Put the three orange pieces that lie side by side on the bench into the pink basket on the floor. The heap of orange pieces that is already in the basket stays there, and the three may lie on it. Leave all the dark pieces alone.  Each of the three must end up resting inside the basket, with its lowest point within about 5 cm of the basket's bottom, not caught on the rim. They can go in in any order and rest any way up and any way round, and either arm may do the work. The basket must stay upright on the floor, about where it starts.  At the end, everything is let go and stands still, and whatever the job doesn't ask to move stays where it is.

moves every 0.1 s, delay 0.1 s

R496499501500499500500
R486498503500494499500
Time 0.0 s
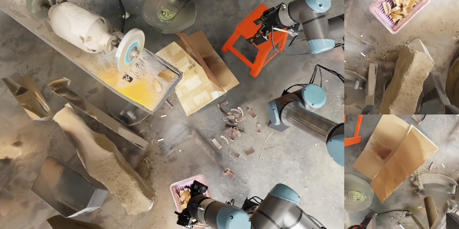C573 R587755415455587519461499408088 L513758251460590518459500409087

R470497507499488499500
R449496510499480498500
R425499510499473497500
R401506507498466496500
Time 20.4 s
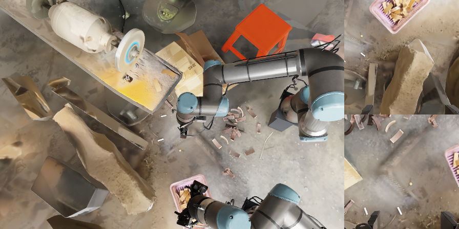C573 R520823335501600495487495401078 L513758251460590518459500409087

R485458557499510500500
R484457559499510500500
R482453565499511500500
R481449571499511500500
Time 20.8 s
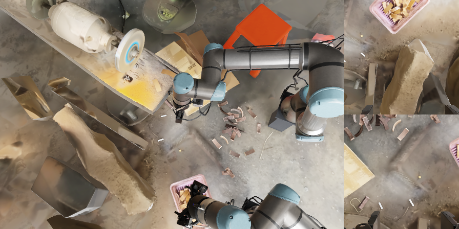C573 R516813350500600494479494402078 L513758251460590518459500409087

R485460556499508501500
R485459558499508500500
R484460560499508500500
R482456566499508500500
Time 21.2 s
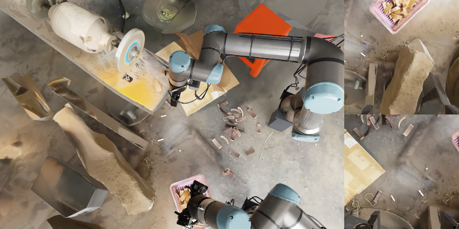C573 R512802364499600493471493405078 L513758251460590518459500409087

R481452572499509500500
R481453572499508500500
R481454571499507500500
R484461562499506500500
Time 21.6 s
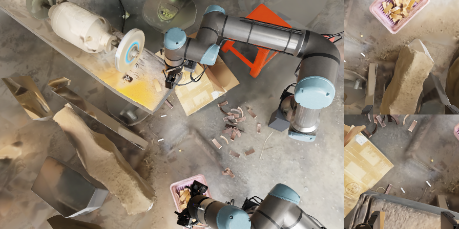C573 R508791381499600492464492407078 L513758251460590518459500409087

R486467553499505500500
R490477537500503500500
R494486524
R497493514
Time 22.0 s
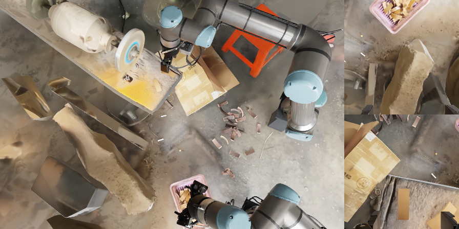C573 R504782394498600492461492408078 L513758251460590518459500409087

R498497508
R499499504
R499500503
hold
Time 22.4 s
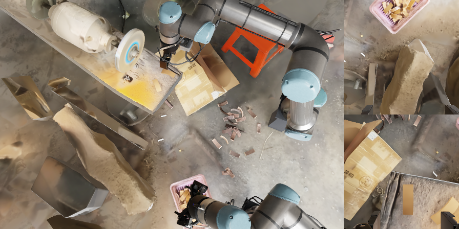C573 R504781396498600492460492409078 L513758251460590518459500409087

hold
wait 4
R499515498
R497548494
R497580490
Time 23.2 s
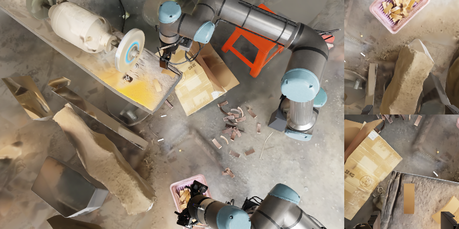C573 R504782396498600492460492409078 L513758251460590518459500409087

R499587488
R500571489
R501547492
R501526495
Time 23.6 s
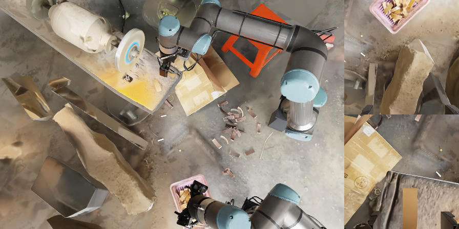C573 R503800394498600492460492409078 L513758251460590518459500409087

R501513497
R500507498
R500504498
R500502499
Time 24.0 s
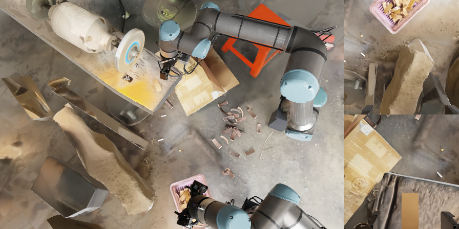C573 R503804394498600492460492409078 L513758251460590518459500409087

hold
hold
hold
hold
R500499500500500500460
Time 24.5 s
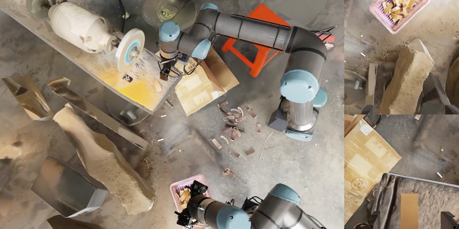C573 R503805393498600492460492409078 L513758251460590518459500409087

R500500500500500500460
R500500500500500500460
hold
R500500500500500500460
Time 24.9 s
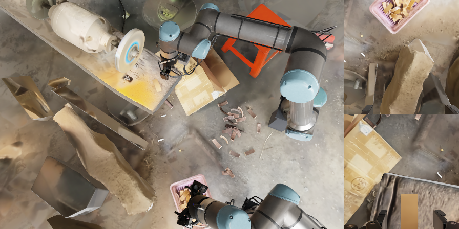C573 R503805393499600492460492409054 L513758251460590518459500409087

R500500500500500500460
R500499500500500500463
R500499500500500500463
R500498500500500500477
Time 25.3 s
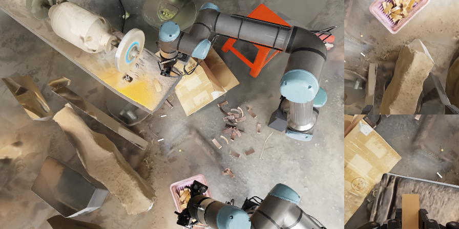C573 R503805393499600492460492409023 L513758251460590518459500409087

R500498500500500500478
R500488500500500500478
R500479500500500500478
R506468491
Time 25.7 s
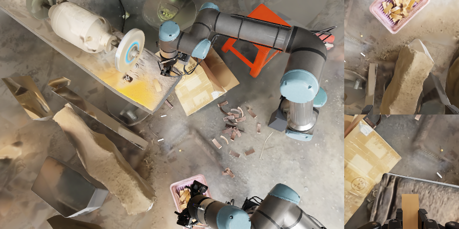C573 R503804393499600492460492409022 L513758251460590518459500409087

R512459482
R521453467
R528450455
R534449446
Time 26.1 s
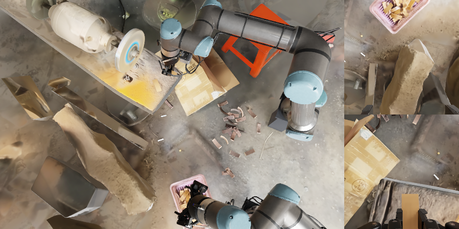C573 R505796390499600492460492409022 L513758251460590518459500409087

R538450441
R538455442
R536458446
R527470460
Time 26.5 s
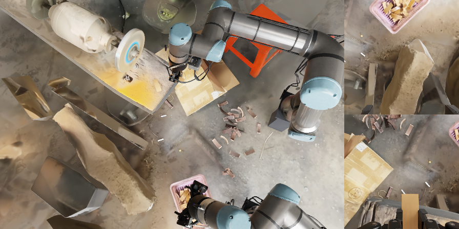C573 R513784376499600492460492409022 L513758251460590518459500409087

R518480474
R510489485
R505495492
R503498496
